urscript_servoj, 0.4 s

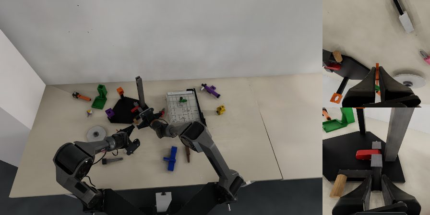R joints 44 135 -74 23 -28 -14, 440 70 -9, 73 45 -52, 52 -85 0, 17. L joints -39 96 -38 58 30 51, 295 189 36, 48 16 -86, -62 76 -20, 4. Camera -130 5 992, 53 -3 -85, -6 -100 0
servoj([0.7689, 2.3537, -1.2916, 0.4012, -0.4957, -0.2514]) # right
rq_move(212) # right
servoj([-0.6866, 1.6793, -0.6611, 1.0107, 0.5233, 0.8917]) # left
rq_move(244) # left

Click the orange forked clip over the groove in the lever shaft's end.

rq_move(255) # right
servoj([-0.5323, 1.5160, -0.6524, 1.1213, 0.3021, 0.7036]) # left
rq_move(255) # left
